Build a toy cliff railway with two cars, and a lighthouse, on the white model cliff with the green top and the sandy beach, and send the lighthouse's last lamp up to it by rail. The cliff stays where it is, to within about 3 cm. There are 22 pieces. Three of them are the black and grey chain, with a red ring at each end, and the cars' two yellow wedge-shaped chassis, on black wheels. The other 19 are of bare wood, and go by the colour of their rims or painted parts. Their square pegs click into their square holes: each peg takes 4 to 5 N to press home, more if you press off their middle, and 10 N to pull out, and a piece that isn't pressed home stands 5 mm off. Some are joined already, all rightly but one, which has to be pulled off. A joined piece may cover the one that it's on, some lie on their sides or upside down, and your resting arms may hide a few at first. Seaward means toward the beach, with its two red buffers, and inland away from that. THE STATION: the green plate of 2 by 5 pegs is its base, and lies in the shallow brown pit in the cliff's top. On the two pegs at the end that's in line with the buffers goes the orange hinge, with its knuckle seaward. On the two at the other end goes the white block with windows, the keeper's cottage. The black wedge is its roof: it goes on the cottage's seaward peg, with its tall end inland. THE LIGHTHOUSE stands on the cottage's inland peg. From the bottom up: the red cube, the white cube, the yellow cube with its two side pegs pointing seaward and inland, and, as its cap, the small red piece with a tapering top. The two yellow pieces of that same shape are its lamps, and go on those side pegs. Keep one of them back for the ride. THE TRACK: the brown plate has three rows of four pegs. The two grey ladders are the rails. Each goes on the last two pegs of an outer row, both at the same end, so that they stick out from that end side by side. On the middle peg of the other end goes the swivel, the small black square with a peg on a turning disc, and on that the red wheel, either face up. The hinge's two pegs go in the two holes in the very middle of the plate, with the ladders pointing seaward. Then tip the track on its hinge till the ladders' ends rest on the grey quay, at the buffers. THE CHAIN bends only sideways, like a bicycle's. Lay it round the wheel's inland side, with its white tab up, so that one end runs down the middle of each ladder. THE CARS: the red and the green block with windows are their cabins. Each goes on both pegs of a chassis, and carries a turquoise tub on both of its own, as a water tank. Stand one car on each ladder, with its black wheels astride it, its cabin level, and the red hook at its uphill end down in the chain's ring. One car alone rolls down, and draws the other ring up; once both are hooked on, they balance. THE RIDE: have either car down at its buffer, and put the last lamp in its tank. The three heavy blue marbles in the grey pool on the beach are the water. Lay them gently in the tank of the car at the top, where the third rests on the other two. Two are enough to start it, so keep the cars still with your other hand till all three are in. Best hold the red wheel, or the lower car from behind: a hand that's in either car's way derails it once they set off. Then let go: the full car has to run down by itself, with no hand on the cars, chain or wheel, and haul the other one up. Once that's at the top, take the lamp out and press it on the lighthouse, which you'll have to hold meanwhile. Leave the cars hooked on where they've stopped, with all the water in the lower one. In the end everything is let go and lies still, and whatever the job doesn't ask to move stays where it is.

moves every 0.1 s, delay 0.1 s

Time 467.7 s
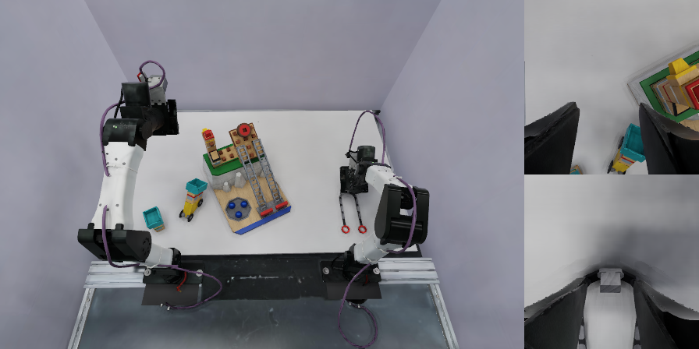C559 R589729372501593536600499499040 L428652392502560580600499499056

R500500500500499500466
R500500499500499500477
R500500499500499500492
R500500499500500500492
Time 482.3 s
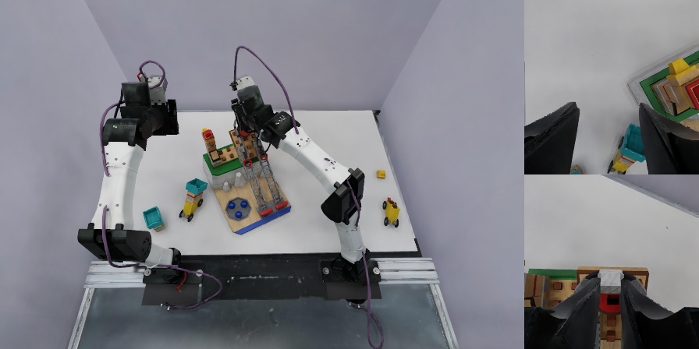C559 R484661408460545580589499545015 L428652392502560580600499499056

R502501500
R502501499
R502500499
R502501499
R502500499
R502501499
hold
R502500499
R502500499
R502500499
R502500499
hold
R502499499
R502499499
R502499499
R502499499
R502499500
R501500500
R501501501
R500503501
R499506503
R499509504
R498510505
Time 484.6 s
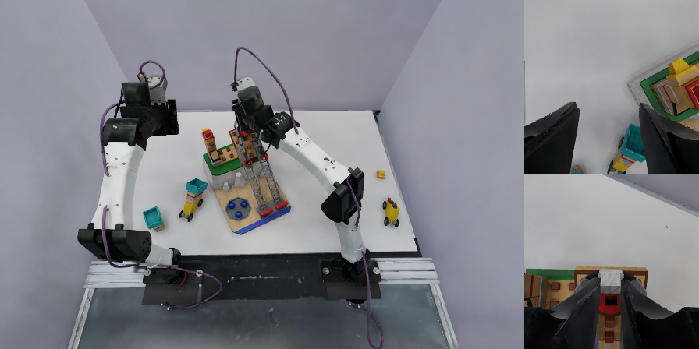C559 R484662409461545580589499545015 L428652392502560580600499499056

R498511505
R497511504
R497512504
R497513503
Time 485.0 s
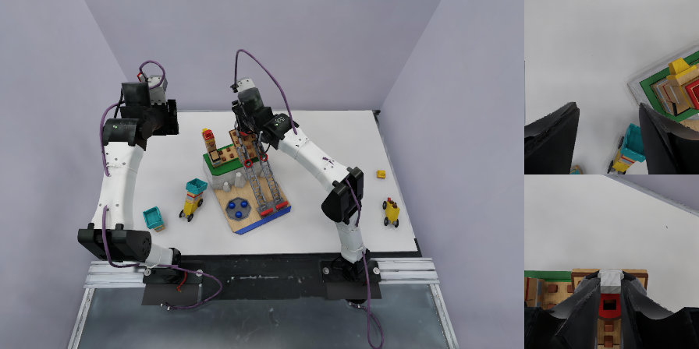C559 R484665410461545580590499544015 L428652392502560580600499499056

R498511502
R498509502
R499505501
R499502501
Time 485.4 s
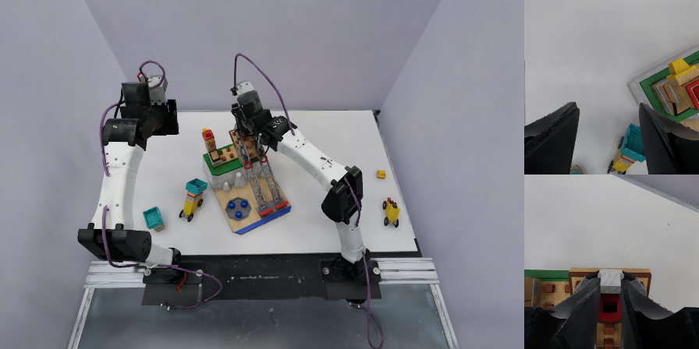C559 R484668411461546580590498544015 L428652392502560580600499499056

R499502500
hold
hold
hold
R499500500500500501521
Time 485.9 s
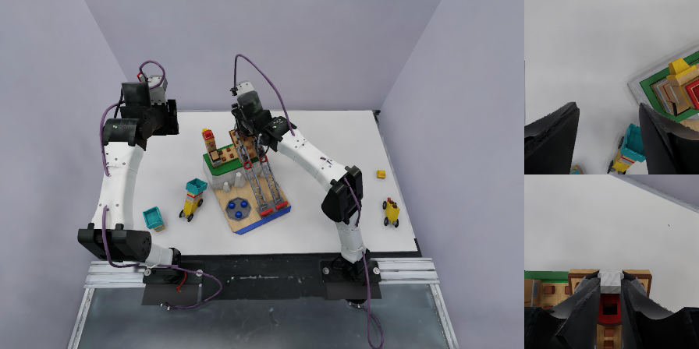C559 R484668411461545580590498544015 L428652392502560580600499499056

R499500500500500501521
R500500500500500501519
R500501499
hold
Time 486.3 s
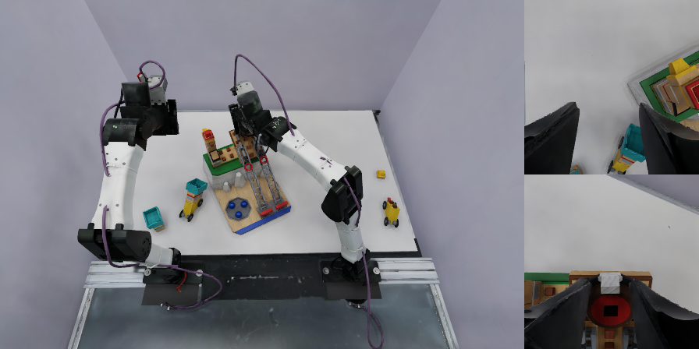C559 R483668411461545580590499544035 L428652392502560580600499499056

hold
R501499499
R501498499
R501498499
R501498499
R501498499
R501498499
R501498499
R501498499
R501498498
R500498498
R500498498
R500498498
R500498498
R500498498
R500498498
R500498498
R500498498
R500498498
R501499499
R501498499
R500498499
R501498499
R501498499
R501498499
R501498499
R501498499
R502497497
R503494495
R505489489
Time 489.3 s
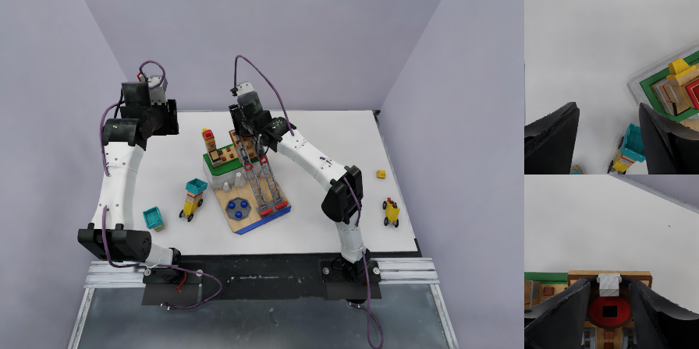C559 R483669411461545580590499544035 L428652392502560580600499499056

R508484484
R510478477
R513475473
R515476470
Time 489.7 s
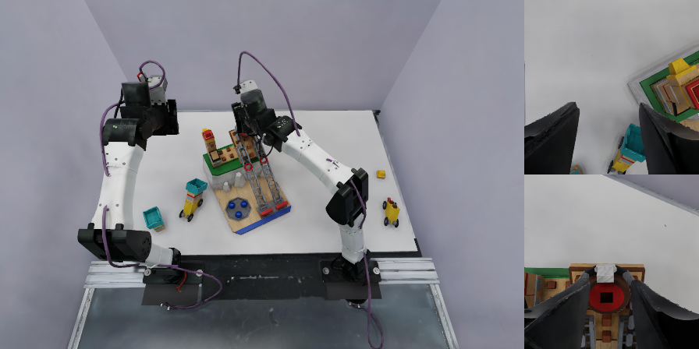C559 R486664409461544581590499544035 L428652392502560580600499499056

R516481468497500498500
R522492468495502496500
R528503470493503495500
R535516474492505494521
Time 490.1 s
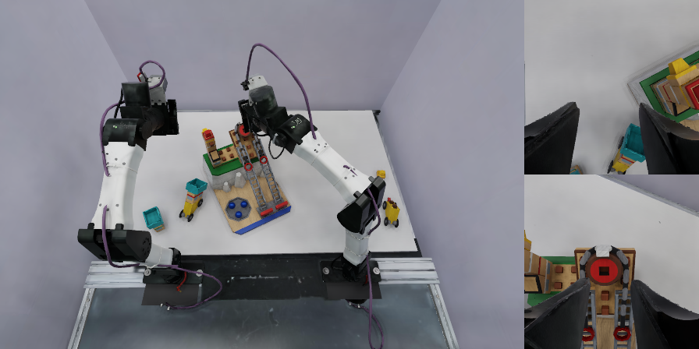C559 R492653399460543581590501544035 L428652392502560580600499499056

R540523478491506494521
R539524484492507495515
R541524488492508495500
R542524490491508495500
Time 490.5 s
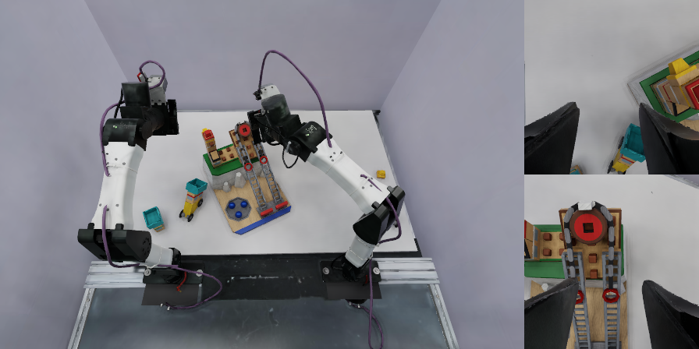C559 R503656391464551578591500541055 L428652392502560580600499499056

R543526488491508495500
R530521492493506496500
R530522490492505497500
R530521489492505497500
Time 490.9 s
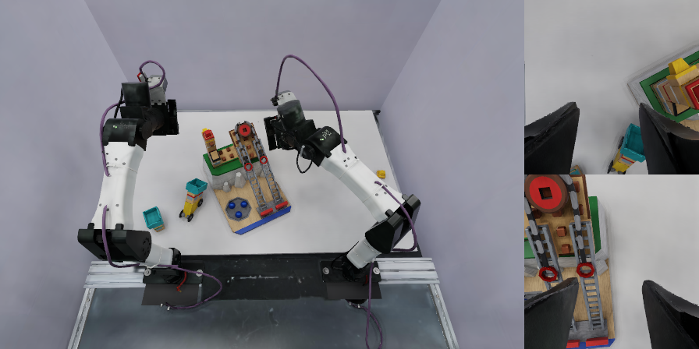C559 R515661388472556578594499535055 L428652392502560580600499499056

R538527487490506496500
R530522489492505496500
R529521489492504497500
R530523488491504497500
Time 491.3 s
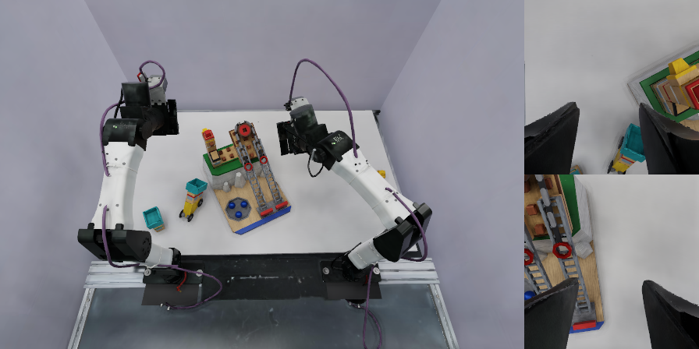C559 R526664384477561576595499530055 L428652392502560580600499499056

R538529486489505497500
R530524489491504497500
R529523488491503497500
R529523487491503497500
